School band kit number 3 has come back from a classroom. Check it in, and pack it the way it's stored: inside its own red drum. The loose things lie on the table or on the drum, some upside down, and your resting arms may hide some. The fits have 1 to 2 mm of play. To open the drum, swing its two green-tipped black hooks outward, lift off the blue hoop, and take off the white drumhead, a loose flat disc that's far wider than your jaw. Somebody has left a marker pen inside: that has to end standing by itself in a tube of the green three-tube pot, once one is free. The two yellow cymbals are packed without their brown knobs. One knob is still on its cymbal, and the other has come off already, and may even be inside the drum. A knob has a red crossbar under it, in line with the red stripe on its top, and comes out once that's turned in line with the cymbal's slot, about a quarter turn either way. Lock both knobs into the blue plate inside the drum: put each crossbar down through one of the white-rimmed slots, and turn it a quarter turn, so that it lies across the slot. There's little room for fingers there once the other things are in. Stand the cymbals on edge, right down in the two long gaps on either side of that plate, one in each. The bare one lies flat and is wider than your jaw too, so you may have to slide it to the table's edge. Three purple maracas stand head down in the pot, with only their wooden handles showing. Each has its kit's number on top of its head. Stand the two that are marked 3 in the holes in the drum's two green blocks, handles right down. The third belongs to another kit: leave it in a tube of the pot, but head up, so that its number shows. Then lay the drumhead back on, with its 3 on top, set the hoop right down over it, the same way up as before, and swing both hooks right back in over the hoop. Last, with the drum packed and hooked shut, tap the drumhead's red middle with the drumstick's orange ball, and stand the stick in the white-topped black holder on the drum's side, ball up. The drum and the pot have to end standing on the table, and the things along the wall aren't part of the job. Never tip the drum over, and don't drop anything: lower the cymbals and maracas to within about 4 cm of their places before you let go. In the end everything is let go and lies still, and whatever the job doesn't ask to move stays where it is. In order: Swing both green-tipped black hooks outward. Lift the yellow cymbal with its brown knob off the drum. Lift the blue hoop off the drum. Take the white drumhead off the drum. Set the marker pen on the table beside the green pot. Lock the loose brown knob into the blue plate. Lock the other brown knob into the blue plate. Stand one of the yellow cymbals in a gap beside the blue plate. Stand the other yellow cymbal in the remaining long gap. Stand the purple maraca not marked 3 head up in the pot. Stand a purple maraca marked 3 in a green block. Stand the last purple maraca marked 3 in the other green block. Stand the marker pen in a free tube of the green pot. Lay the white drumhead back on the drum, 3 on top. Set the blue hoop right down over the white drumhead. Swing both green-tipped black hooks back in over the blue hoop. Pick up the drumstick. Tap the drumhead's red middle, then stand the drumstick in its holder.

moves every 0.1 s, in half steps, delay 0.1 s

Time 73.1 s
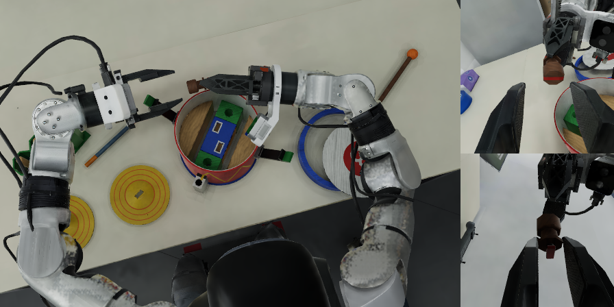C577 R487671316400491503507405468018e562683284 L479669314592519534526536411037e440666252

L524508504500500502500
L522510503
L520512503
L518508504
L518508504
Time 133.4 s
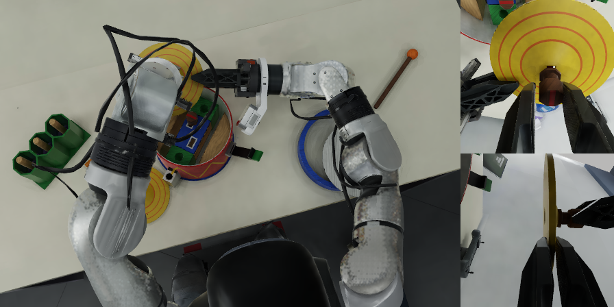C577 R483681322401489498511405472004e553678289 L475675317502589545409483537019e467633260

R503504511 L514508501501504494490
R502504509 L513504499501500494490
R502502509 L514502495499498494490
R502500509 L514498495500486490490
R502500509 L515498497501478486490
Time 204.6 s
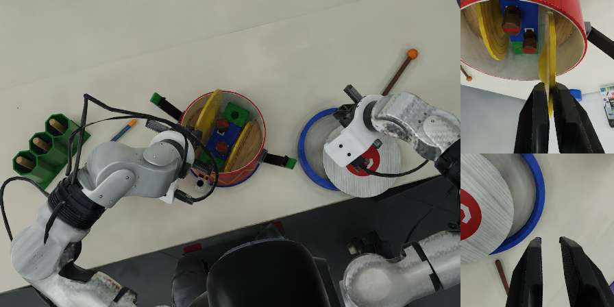C577 R546706314470591527430459559014e586649265 L486693301526580553410501543004e441658254

L497554503481498510496
L495552503483498510496
L493540502488498507496
L493534502490500506496
L494530501490500506496
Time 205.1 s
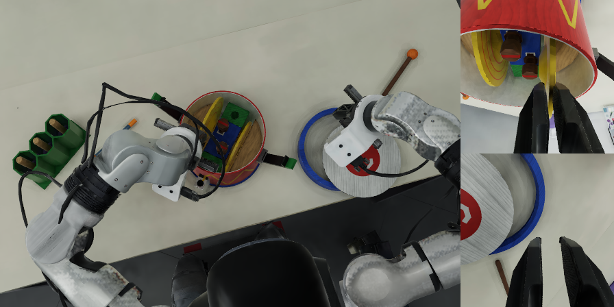C577 R546706314470591527430459559014e586649265 L486701302522586545409502542004e444661258

L496530499490500506496
L496528499490500506496
L498526500493500504496
L498522500493500504496
L496520499495500505496
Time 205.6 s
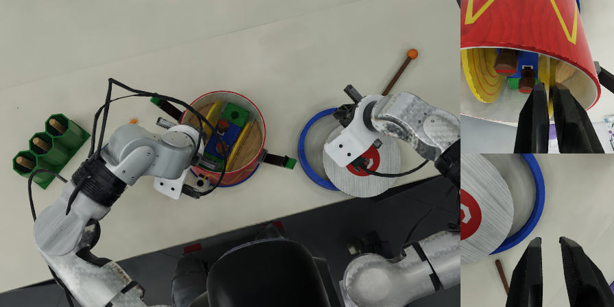C577 R546706314470591527430459559014e586649265 L486705302520589541409501542004e446662260

L496520499493500504496
L498516500
L497512497
L497508497
L497506497
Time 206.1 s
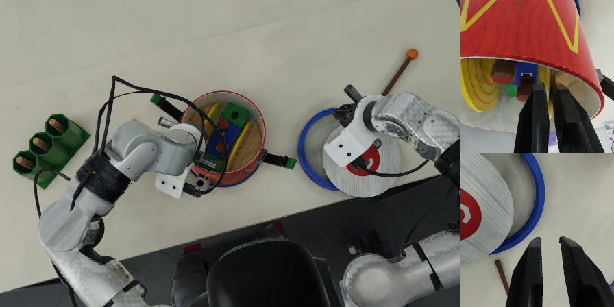C577 R546706314470591527430459559014e586649265 L486708303519590538409502541004e447663261

L497506497
L497506497
L499504498
L499504498
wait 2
L500502500500500500514
L500502500500500500510
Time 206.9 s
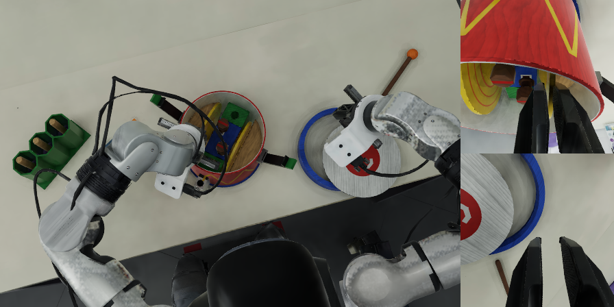C577 R546706314470591527430459559014e586649265 L486708302518591538409501541005e447663261

L500502500500500500507
hold
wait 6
L498482493
L493468486
L480450479500498500500
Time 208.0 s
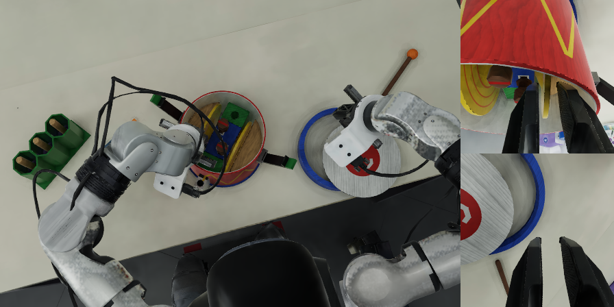C577 R546706314470591527430459559014e586649265 L485707302518591538409500541014e446662260

L467442476500494498500
L447446481502484499515
L438454485502480499515
L445464491502480499508
L440470492502476499500
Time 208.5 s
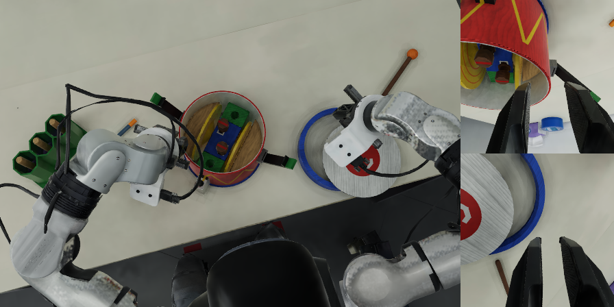C577 R546706314470591527430459559014e586649265 L475697299513590542405499531028e441655253

L432472494502470499500
L433476494502472499500
L432482494502468499500
L426486490502464499500
L442490492502470499500
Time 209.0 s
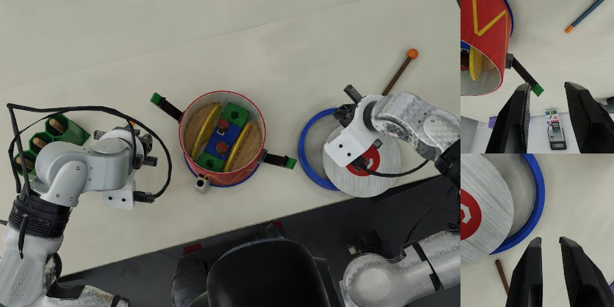C577 R546706314470591527430459559014e586649265 L460691298503589546401498510028e438653245

L442496492503468497500
L434500490501462496500
L419502487500454498500
L421506485500454498500
L423512486500452498500
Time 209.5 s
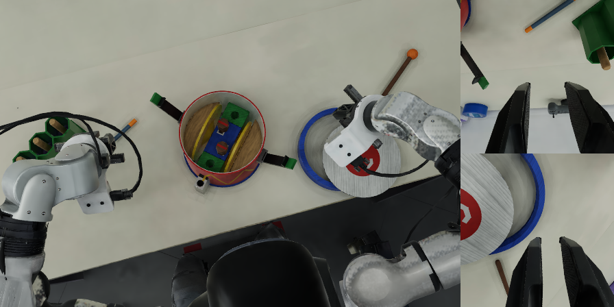C577 R546706314470591527430459559014e586649265 L446690296490588547402499482028e435652238

L423514486500452498500
L425518486501452496500
L423520486500452498500
L423524486502450499500
L425524486502452499500
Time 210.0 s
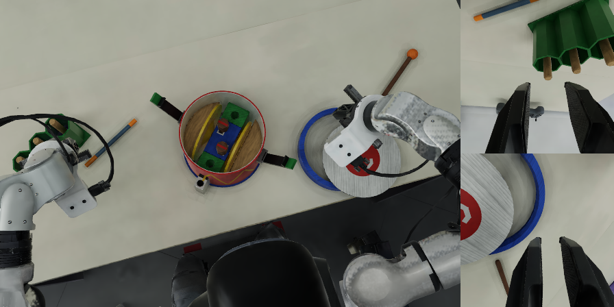C577 R546706314470591527430459559014e586649265 L430694294475587542414499450028e434653234

L447516489500466498500
L454516493500472500500
L458518494500474500500
L456520494500474500500
L460514495500478500500
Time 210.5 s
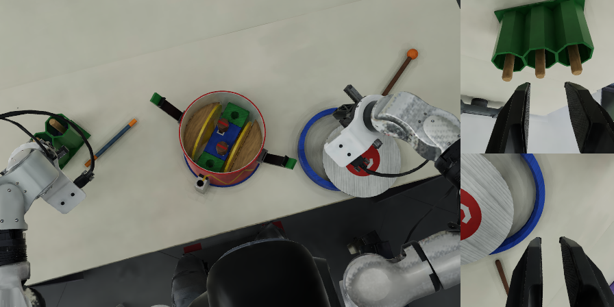C577 R546706314470591527430459559014e586649265 L420698292466587535428500431028e434655234

L466512494500482500500
L473512493500484500500
L477510494500488502500
L478510497500488502500
L478508497498490500500
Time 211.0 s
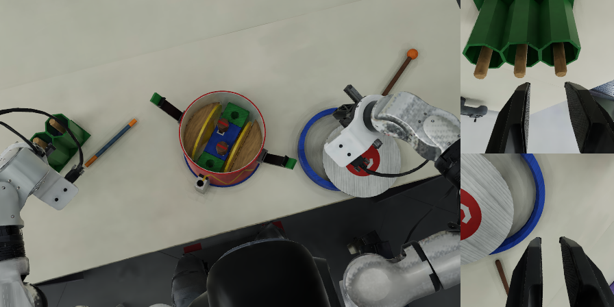C577 R546706314470591527430459559014e586649265 L415700292462587531436500423028e434656235

L479510495498490500500
L483508494498492500500
L489504495
L493502496
L495502497
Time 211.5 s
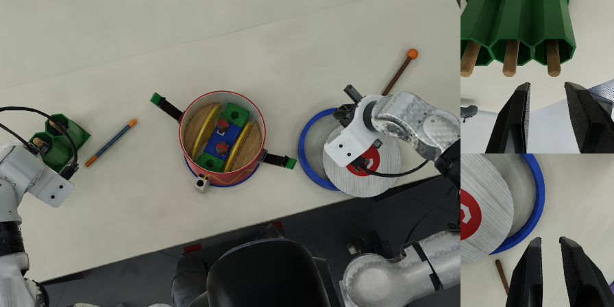C577 R546706314470591527430459559014e586649265 L412701292460587529440500420028e434657236

L497502497
L497502497
L497502497
L497502497
hold
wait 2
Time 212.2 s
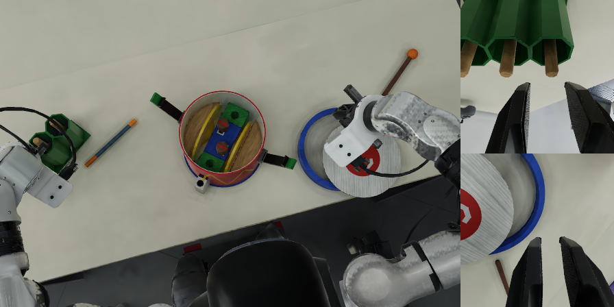C577 R546706314470591527430459559014e586649265 L411702292460587528441499419028e434657236

hold
L501510496
L501520496
L498528500
L497532503
L494530507
L494524509
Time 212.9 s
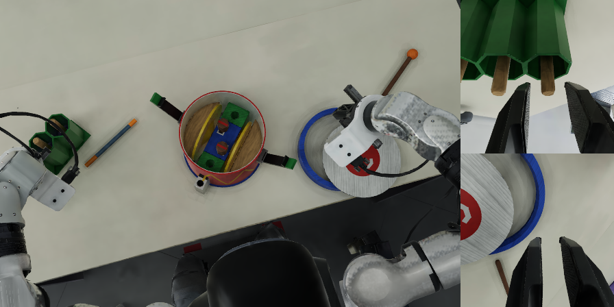C577 R546706314470591527430459559014e586649265 L411707291460588528441499419028e434658236

L494512507
L495504503
hold
hold
L501500502502500500472
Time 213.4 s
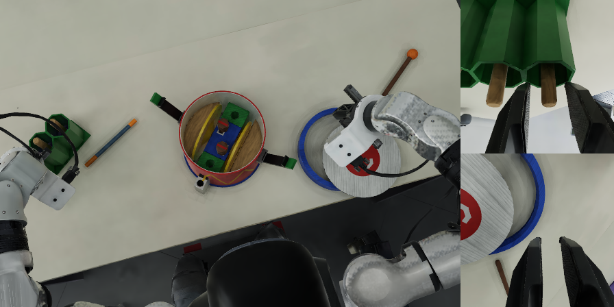C577 R546706314470591527430459559014e586649265 L410709292460587528441499419028e434659237

L501500502502500500472
L501500502502500500485
L502500500500500500489
L500500500500500500489
L500500500500500500489
L500486500
L500474500
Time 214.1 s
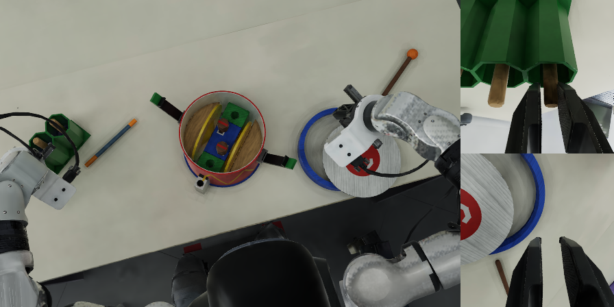C577 R546706314470591527430459559014e586649265 L410710292460587529441500419012e434659237

L500448500
L500430500
L500416500
L502412499
L502420499
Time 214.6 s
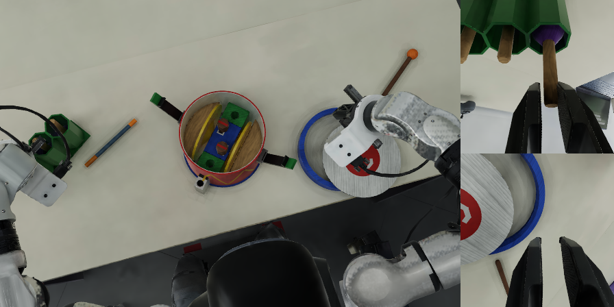C577 R546706314470591527430459559014e586649265 L410697292459586529441499419012e434655237

L502434499
L504462499
L504484499
L504498501
L503496503
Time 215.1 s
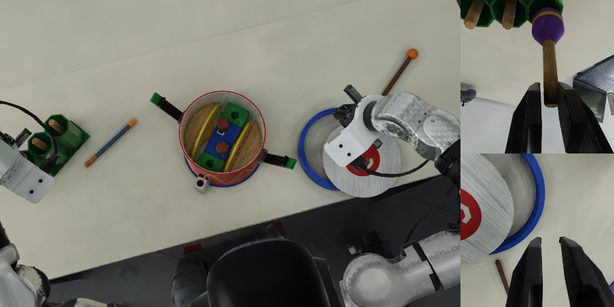C577 R546706314470591527430459559014e586649265 L409686292459587528441499419012e436652239

L503496503
L505498505
L505498503
L503498503
hold
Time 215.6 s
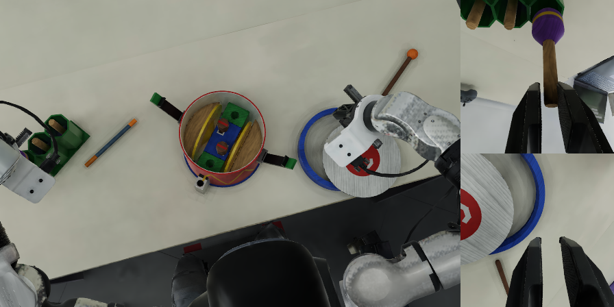C577 R546706314470591527430459559014e586649265 L410686292460587528441499419012e436652239

hold
hold
hold
R475498510502498509540 L508490494508502494490
R451494523504494519540 L518482486514502485490
R432490533507492532528 L535474482521504474490
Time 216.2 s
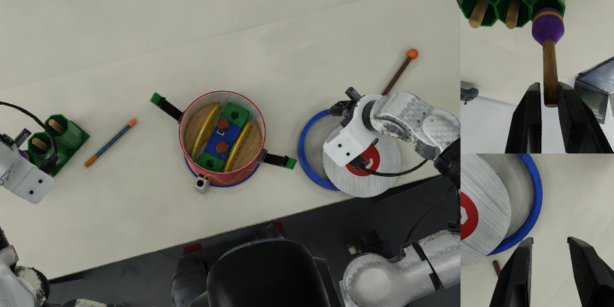C577 R544706315467590527431457558037e586649266 L410685291461587531441502419012e435652238

R426484536507492541508 L553474486522508468490
R434480527507492547500 L569476494520508461490
R444476519507492549500 L582480501518510459490
R463474510507494549500 L590486509515508456490
R468470503507492547500 L590490511510506457490
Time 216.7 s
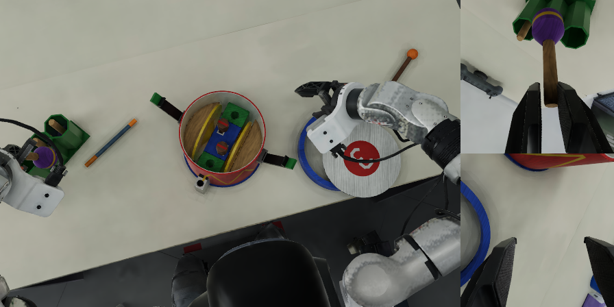C577 R531704320441576528443437552054e583651272 L422679289484588545442528424012e434651229

R480474499504496534500 L567494512506504468490
R484470496504496534500 L565496513505502470490
R485468492503496538500 L570498515504502468490
R490472491502496533500 L565498513503502470490
R490464489504496534500 L570498517504502468490
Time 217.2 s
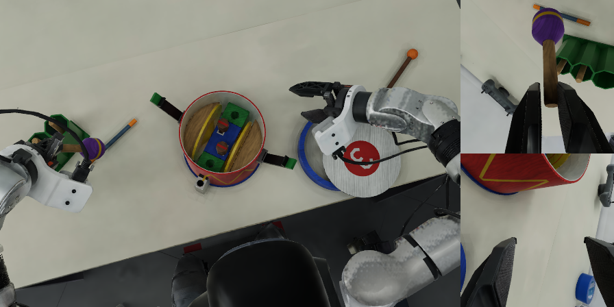C577 R527700319423557527459423548054e583653272 L437677291507587549448545427012e434651228

R491458487506498536500 L575500522504500466490
R493462488504498534500 L571500521504500468490
R489456487504498534500 L571500521502500467490
R485450484504496534500 L574500524502500466490
R485452484503496532500 L571502523502500467490
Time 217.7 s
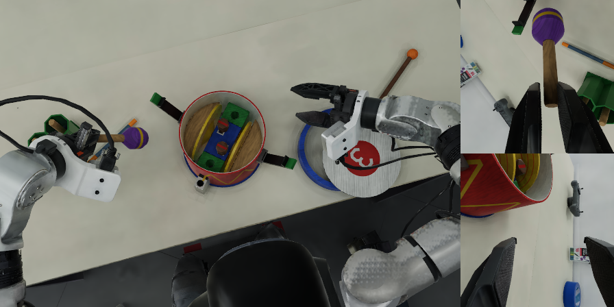C577 R525693316411537527478414546054e584654271 L452677295527582550459557429012e434652229

R485454486501496529500 L571502523502498467490
R482454488502498527500 L574502526502498466490
R484458490500500525500 L567502522501500469490
R489472493500500516500 L568504525501498469490
R497484497500500510500 L572502527500498465490
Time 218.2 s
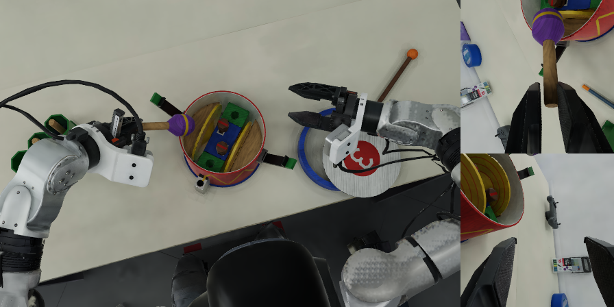C577 R522685314405520526493410544054e585655270 L467678301545574551474565429012e434653234

R500490500 L564504524499498469490
R500492500 L562502525500496467490
R500494500 L566504526502494466490
R500494502 L560504523501496469490
R500494502 L551502520500496473490
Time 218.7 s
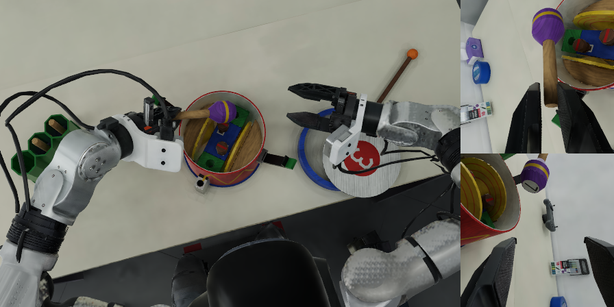C577 R521684313405518525495410544054e585655270 L482680306560561551491568428012e435657240

R500496500 L542500520502496476490
L541502518502496476490
L533500516501496480490
L522496509501498486490
L517496508503498488490
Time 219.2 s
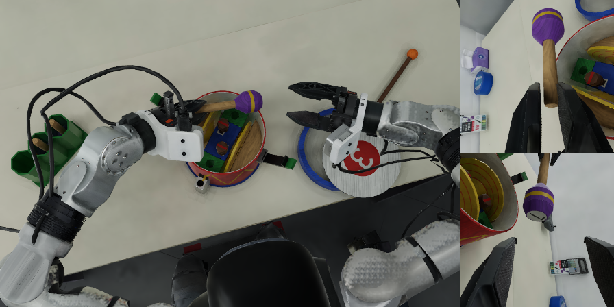C577 R521683314405517526496410544054e585655270 L491682309568552552504568427012e436660245

L514496510503498488490e502520507
L519498509503498488490
L516494510502498490490
L512492511504498493490
L515496508502498490490
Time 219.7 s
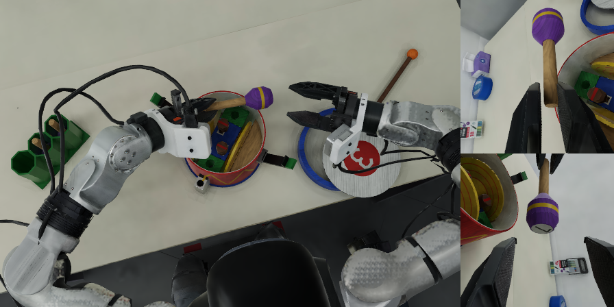C577 R522683314405517526496410544054e585655270 L494682310572547552509567426012e437663247

L508496508504498493490
L503496505
L501494502
L500494502
L500492502
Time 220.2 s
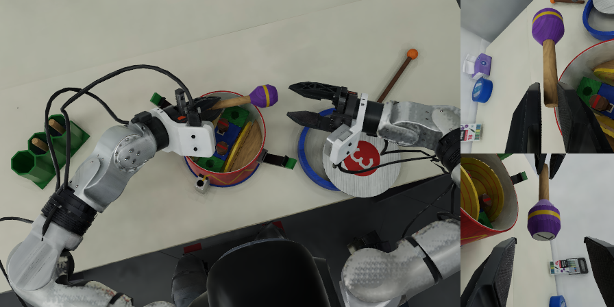C577 R522683314405517526496410544054e585655270 L496683311573544552512567427012e437665248

L500494502
L500494502
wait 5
R491502504
R484502506
R473504510
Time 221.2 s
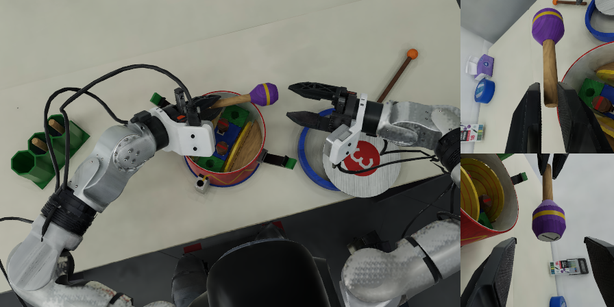C577 R521684314405517525496410544054e585655270 L496682311573543553512568427012e437665248

R471504511
R477500511
R481500510501500502500
R481498510
R479498509
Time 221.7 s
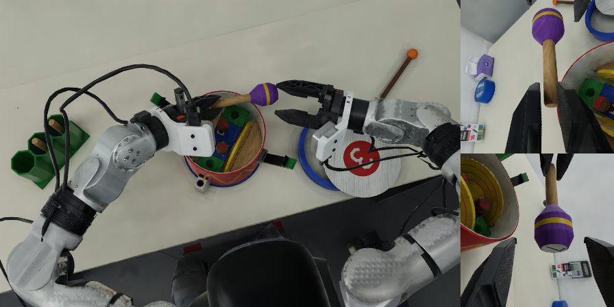C577 R516685315404517525496411545054e583656273 L496682311573543553512568428012e437665248

R485500511
R483498510501500502500
R482496508
R483496510
R491496510
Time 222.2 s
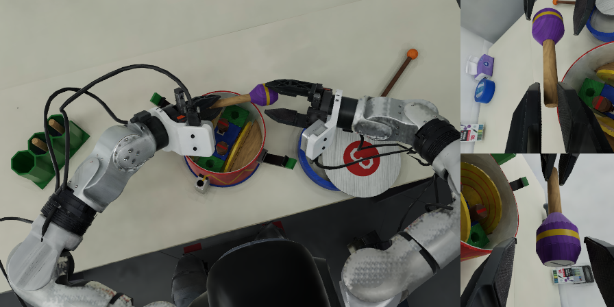C577 R512686315404516523496411545054e581657275 L496682311573543553512568428012e437665248

R494494507
R499492506
R497492505
R497494503502500500460
R497494503502500500460
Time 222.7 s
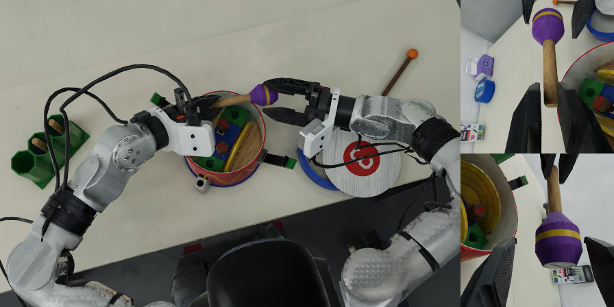C577 R512686316404515524497411545048e581657276 L496682311573543553512568427012e437665248

R498498501500500500460
R500502500500500500465
R500502500500500500465
R500502500500500500465
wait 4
L502500500500500500517
L502500500500500500517
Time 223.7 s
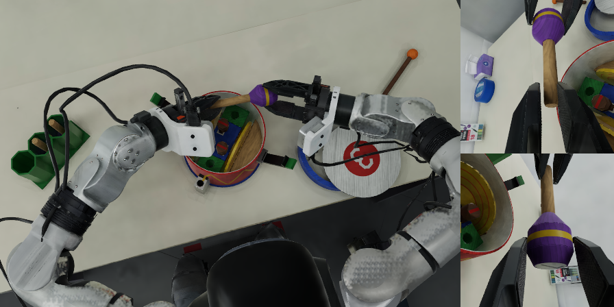C577 R511685317404514525498410544035e581657276 L496682311573543553512568428013e437665248

L502502499498500500513
L501504496
L500504498
hold
hold
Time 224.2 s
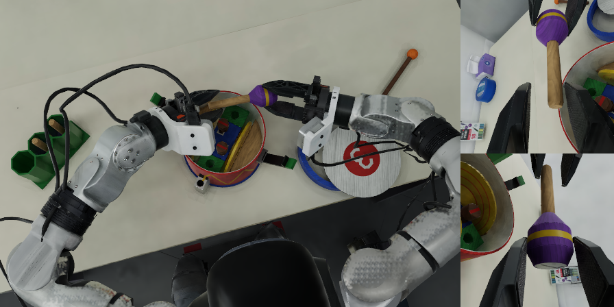C577 R511685317404515524498410544035e581657276 L496682312573543553513568428027e437665248

hold
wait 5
L486492490
L474486481
R499498498505498495490 L456476477497496503529
R495496495510496492490 L450474478495494505529
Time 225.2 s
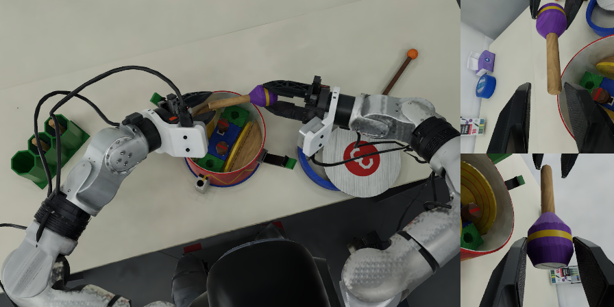C577 R512685317404515524497410544035e581657276 L492681310572544554513567427032e436663245

R490492489522492487490 L441476488487484509517
R484486488528488484490 L438478500483478512500
R478486491536486480490 L438482508478472513500
R471490491538486478490 L438488512476470513500
R464494495540486479490 L436488511474466512500
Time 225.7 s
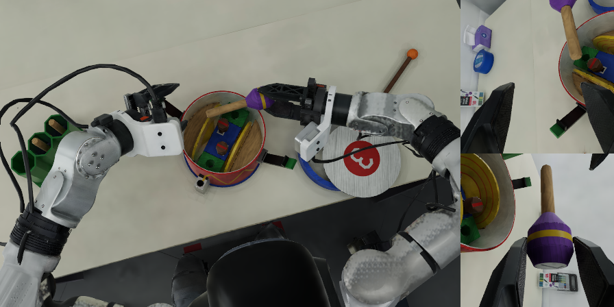C577 R510684315405522521484405528035e581655276 L480675309560556557517561423055e435657240

R457498498540486479490 L438488508472464512500
R446500503541488477490 L440490502471462511500
R438500508541490477490 L439494498471460509500
R425498511538492478490 L447496491473464508500
R421498514538496480490 L449498488474466506500
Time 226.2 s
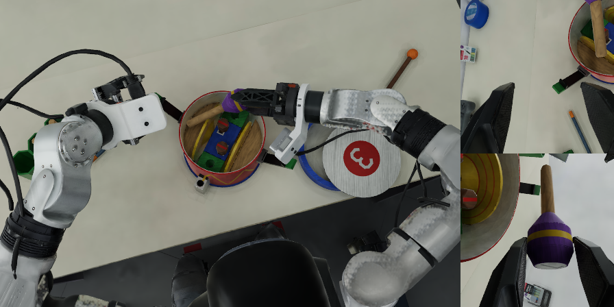C577 R499686314407533518466406499035e576654279 L469670310541570559532549419055e436652241

R438494512528498486490 L463500491480474506500
R438490510523502489490 L469502493485478505500
R430484508519504488490 L471502491486482505500
R420482508519506488490 L471500491486482505500
R421476502511508490490e442504527 L478502497491488504500
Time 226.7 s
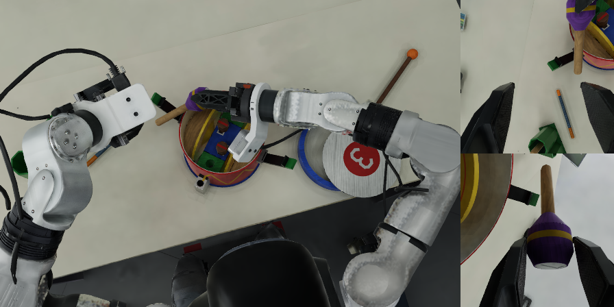C577 R484687315412541522455412483035e566654286 L464669308530578555543540419055e437648241

R428472499505512495490e445504522 L485504501495492503500
R436464499502512499490 L489504502
R450470502502512499490 L489504502
R467474502502506500490 L491504502
R475476502501506502490 L491504502
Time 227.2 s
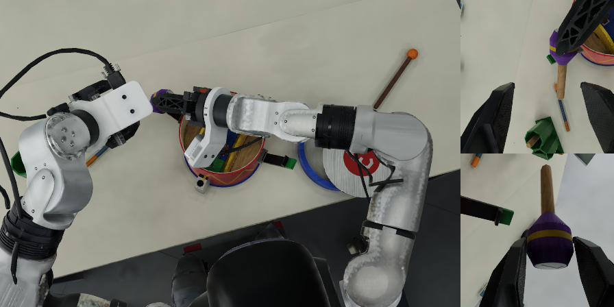C577 R470685313416546528448416483035e555654290 L463669307528580553546538420055e438648241

R475474500499506504490 L493502502
R472472495499506504490 L496500501
R476474498499506504490
R480476499
R478476497501504502490
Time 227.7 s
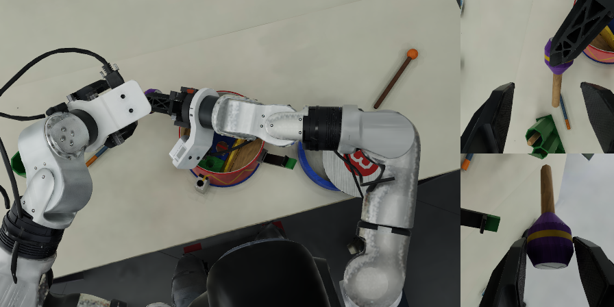C577 R466683312417547530447416487035e551653291 L462669307526580554546538420055e438648241

R480474497501504502490
R480474499500504502490
R485478501
R489480502
R493482502
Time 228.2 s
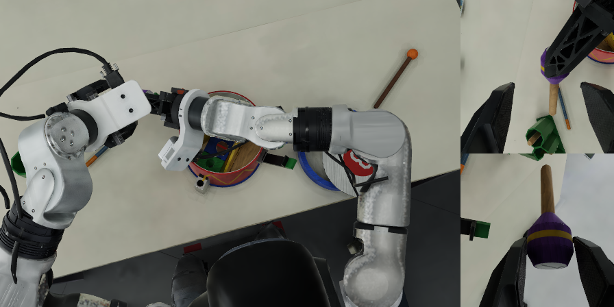C577 R463682312418549531446416490035e548653291 L462669307526580554546538420055e438648241

R494482501
R494482501
R494482499
R494486499
R498492501
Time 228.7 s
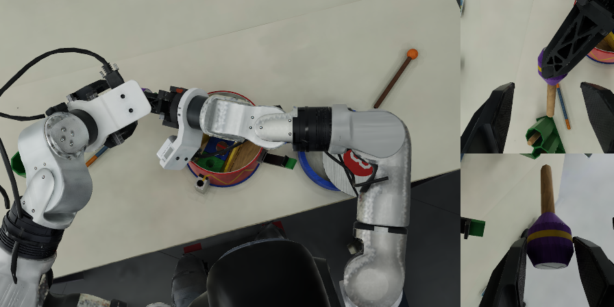C577 R463681312418548532447416489035e548652291 L462669307526580554546538420055e438648241

hold
hold
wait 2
L503512505
L506524510500502498500
L511534515
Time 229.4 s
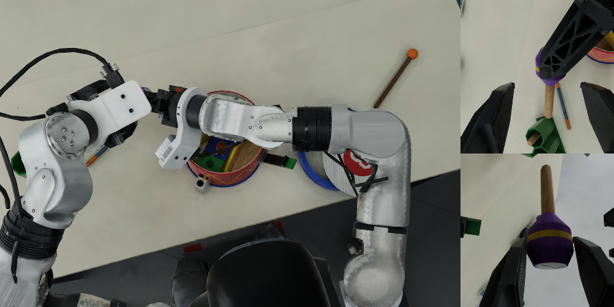C577 R462680312418547532447416489035e547652291 L462670308526580554547538420055e438648242

L515534516501504496500
L515524514
L511518513
L511516513
L510516511
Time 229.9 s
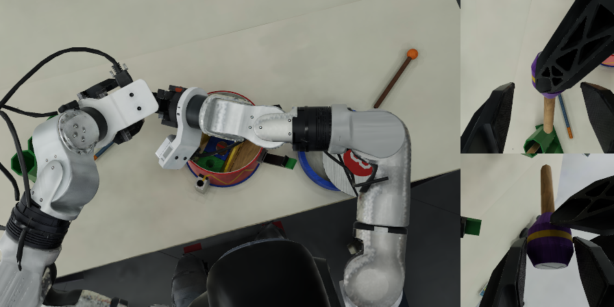C577 R462680312418547532447416489035e547652291 L463676311527580554546539420055e438650243

L508514510
L506514510
L506516510
L506516510
L506510508
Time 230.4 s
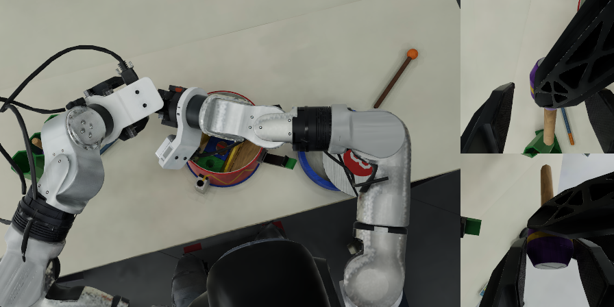C577 R462680312418547532447416489035e547652291 L464679313527580554546538420055e438652245

L505504503
hold
hold
hold
L502502500499500498460
L502500500499500498460
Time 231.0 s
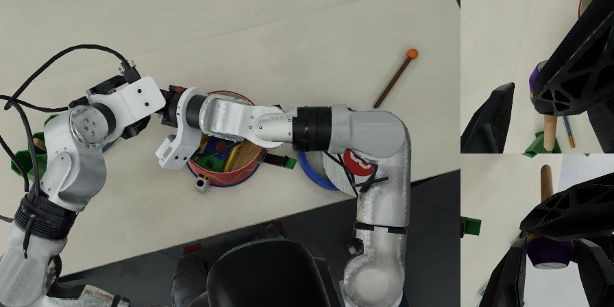C577 R462680312418547532447416489035e547652291 L465680313527580554546538420049e438652246

L502500500499500498460
L500500500500500498465
L500500500500500498465
L500500500500500500465
hold
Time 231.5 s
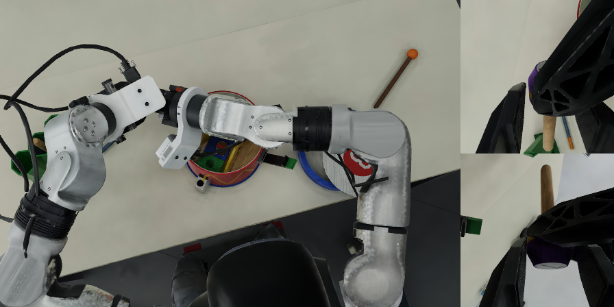C577 R463680312418547532447416489035e548652291 L465680313528580553546538420036e438652246

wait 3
R499500498501500502515
R499500498502500500515
R499500498500500500513
R501504502
hold
